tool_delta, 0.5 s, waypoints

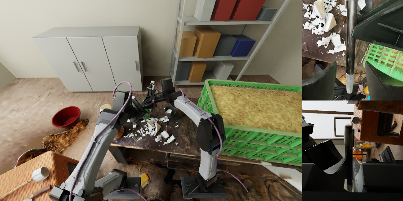R -65 499 440, -98 18 -12, 16 97 16, 10. L -49 510 384, 33 66 67, 69 -65 30, 45. Camera 802, -1 71 70, 100 1 0

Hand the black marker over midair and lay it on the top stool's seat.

R500500500500500500490 L500501498499500500455
